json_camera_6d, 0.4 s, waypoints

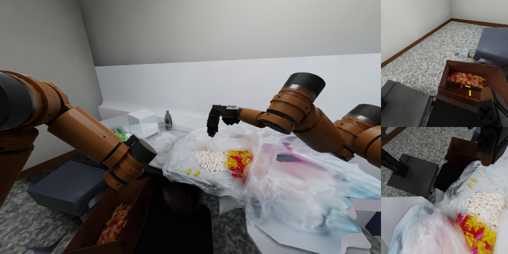R 110 27 626, -32 90 31, -39 17 -90, 73, tips -94 -69 153, -121 -146 155, -95 -163 153, -37 -90 42, -19 -109 34. L -347 225 659, -36 92 16, -78 -39 48, 61, tips -95 72 151, -110 135 156, -86 153 152, -37 90 42, -19 109 34. Base. Camera 570, 0 -93 -38
{"right": {"position": [0.110, 0.027, 0.626], "rotation": [0.863, 0.408, -0.298, -0.394, 0.173, -0.903], "gripper": 0.073, "thumb": [-0.094, -0.069, 0.153], "index": [-0.121, -0.146, 0.155], "middle": [-0.095, -0.163, 0.153], "ring": [-0.037, -0.090, 0.042], "little": [-0.019, -0.109, 0.034]}, "left": {"position": [-0.347, 0.225, 0.659], "rotation": [-0.509, -0.047, -0.860, -0.782, -0.394, 0.484], "gripper": 0.061, "thumb": [-0.095, 0.072, 0.151], "index": [-0.110, 0.135, 0.156], "middle": [-0.086, 0.153, 0.152], "ring": [-0.037, 0.090, 0.042], "little": [-0.019, 0.109, 0.034]}, "base": [0.000, 0.000, 0.000]}

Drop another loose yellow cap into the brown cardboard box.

{"right": {"position": [0.110, 0.027, 0.626], "rotation": [0.863, 0.408, -0.298, -0.394, 0.173, -0.903], "gripper": 0.072, "thumb": [-0.094, -0.069, 0.153], "index": [-0.121, -0.146, 0.155], "middle": [-0.095, -0.163, 0.153], "ring": [-0.038, -0.091, 0.042], "little": [-0.019, -0.109, 0.034]}, "left": {"position": [-0.222, 0.251, 0.718], "rotation": [-0.801, -0.097, -0.591, -0.521, -0.375, 0.767], "gripper": 0.060, "thumb": [-0.095, 0.072, 0.151], "index": [-0.110, 0.135, 0.156], "middle": [-0.086, 0.152, 0.152], "ring": [-0.037, 0.091, 0.042], "little": [-0.019, 0.109, 0.034]}, "base": [0.000, 0.000, 0.000]}
